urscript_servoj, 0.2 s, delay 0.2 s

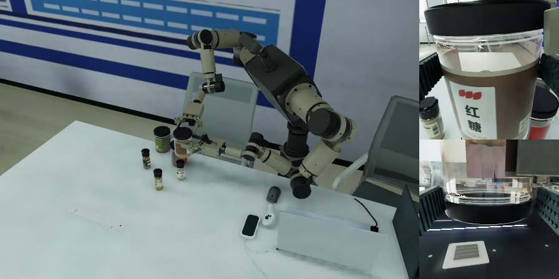R joints 44 101 121 88 148 50 -18, 492 30 250, 57 79 -23, -81 59 0, 74. L joints 27 97 112 94 144 38 25, 499 53 224, 72 -70 0, -70 -72 0, 76. Camera 927 1531 1276, -29 -77 -56, -94 35 0
servoj([0.7603, 1.7677, 2.1102, 1.5391, 2.5751, 0.8812, -0.3216]) # right
rq_move(4) # right
servoj([0.4651, 1.6928, 1.9562, 1.6440, 2.5061, 0.6567, 0.4390]) # left
rq_move(0) # left

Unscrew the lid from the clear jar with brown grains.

servoj([0.8002, 1.7799, 2.1233, 1.5139, 2.6059, 0.7845, -0.3019]) # right
rq_move(0) # right
servoj([0.4649, 1.6928, 1.9553, 1.6442, 2.5065, 0.6559, 0.4384]) # left
rq_move(124) # left
